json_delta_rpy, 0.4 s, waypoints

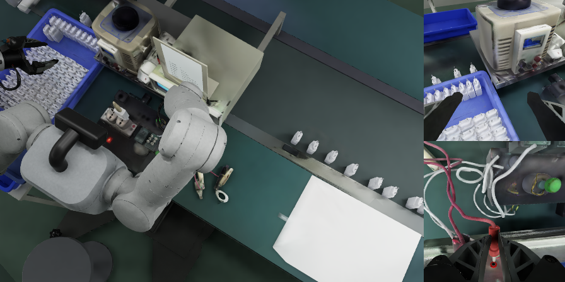R 320 -102 186, 11 13 -98, 3 99 14, 12. L 257 399 283, 74 -31 -60, -39 -92 -1, 82. Camera 16 -393 1364, 23 13 -96, 51 -86 0

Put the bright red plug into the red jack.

{"right": {"position": {"x": 13.5, "y": -0.9, "z": 0.7}, "rotation": {"roll": 0.0, "pitch": -1.3, "yaw": -0.1}, "grip": 0.00}}
